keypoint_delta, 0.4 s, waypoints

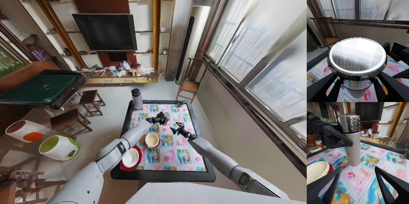R 216 845 408, -64 22 74, 76 6 64, 88. L 136 806 480, 88 27 39, 40 0 -92, 66. Base. Camera 1010, 0 75 66, 100 0 0

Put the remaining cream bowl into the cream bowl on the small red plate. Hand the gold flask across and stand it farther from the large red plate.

R506501504495500494500493503 L513501500486499529523500454 B500500500
